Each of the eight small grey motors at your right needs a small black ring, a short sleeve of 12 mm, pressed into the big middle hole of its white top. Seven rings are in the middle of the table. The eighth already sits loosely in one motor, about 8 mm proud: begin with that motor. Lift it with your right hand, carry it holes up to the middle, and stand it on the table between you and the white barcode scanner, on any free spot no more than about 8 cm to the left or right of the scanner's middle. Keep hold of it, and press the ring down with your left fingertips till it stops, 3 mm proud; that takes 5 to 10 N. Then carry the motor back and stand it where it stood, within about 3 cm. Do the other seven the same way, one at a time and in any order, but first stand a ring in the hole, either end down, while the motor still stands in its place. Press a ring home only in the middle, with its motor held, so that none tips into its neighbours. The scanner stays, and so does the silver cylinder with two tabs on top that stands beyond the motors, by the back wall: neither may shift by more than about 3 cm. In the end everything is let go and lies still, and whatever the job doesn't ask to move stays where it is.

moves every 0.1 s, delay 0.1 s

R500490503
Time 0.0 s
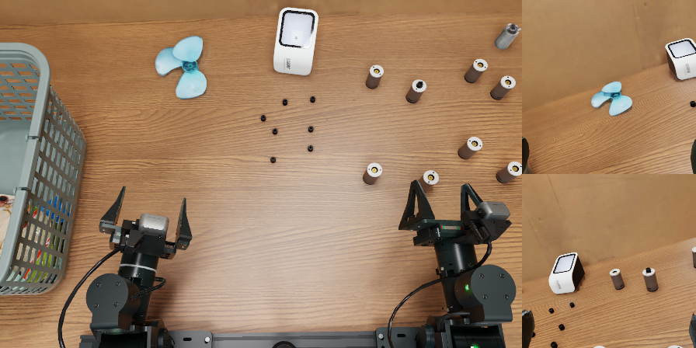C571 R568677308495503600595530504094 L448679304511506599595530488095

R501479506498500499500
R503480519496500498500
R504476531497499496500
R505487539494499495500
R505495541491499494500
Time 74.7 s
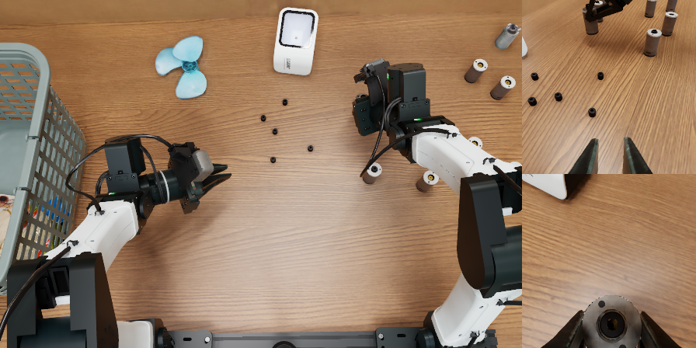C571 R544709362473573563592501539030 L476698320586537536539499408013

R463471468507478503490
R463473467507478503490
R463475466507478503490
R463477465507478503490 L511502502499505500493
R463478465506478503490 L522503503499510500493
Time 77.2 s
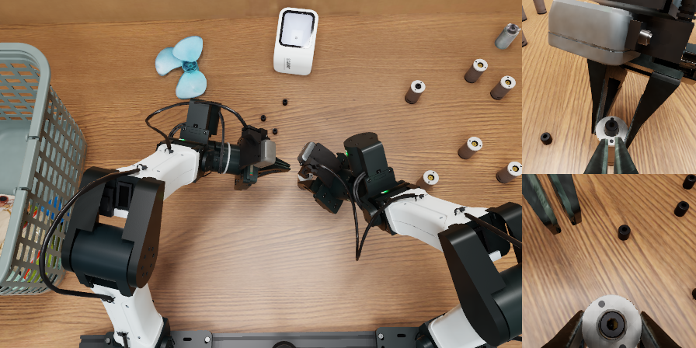C571 R515717325436567538550498587030 L505705325594535497497500400002

R494501494499497501490 L501508497497499502500
R495501494 L501508497497499502500
R495501494 L501508497497500502500
R495501494 L501508497497500502500
R495501494 L501507498
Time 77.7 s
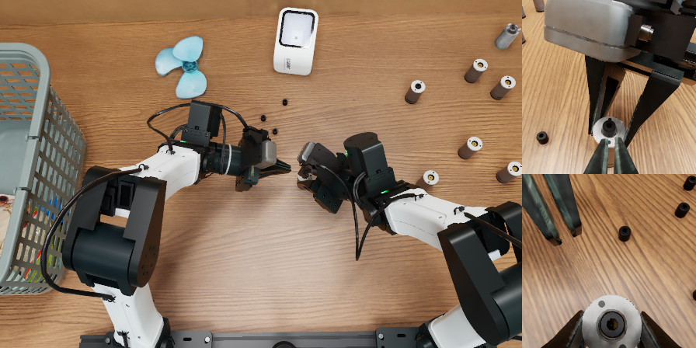C571 R515717325436567538549498587030 L505706325594535497497499400002

R496501494 L500504498
R497501495 L500502499
R499501497
R500501498
R500501498
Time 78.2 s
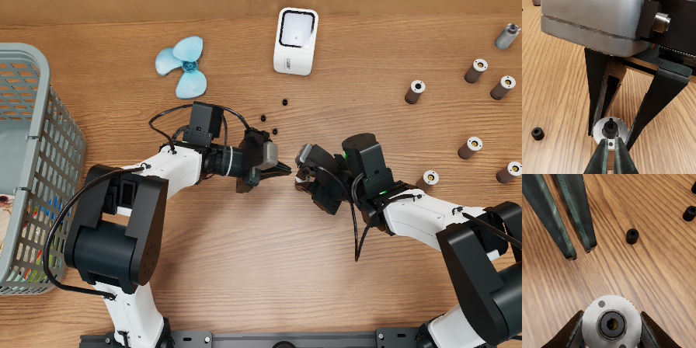C571 R513717324435567536547499588030 L505707324593537497497497400002

hold
hold
R501501500 L511500499
R501500500 L521501499
L526506498
L523513498497498501500
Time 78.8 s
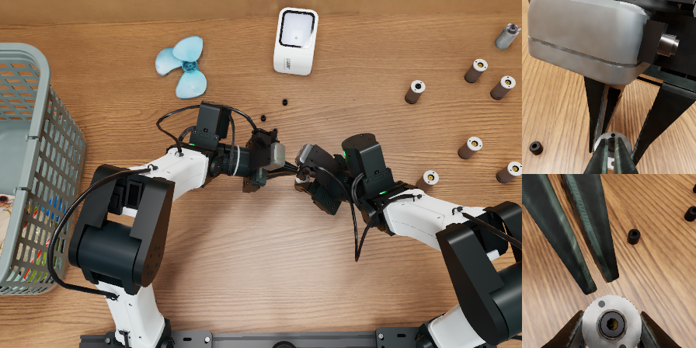C571 R513717324434567536547499588030 L510707324593536496496500400002

L512512499496497502500
L503508500495497502500
L499502502498498501500
L499500503
L499499503
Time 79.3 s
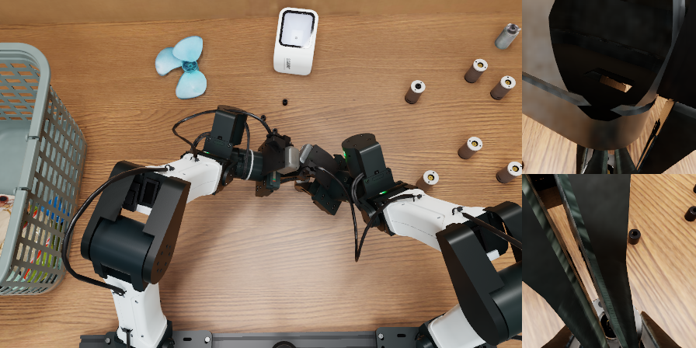C571 R513717324434567536547499588030 L515710323593537496497496400002

L499499503
L499504503
L499508502
L498511502
L497514500
L496516499
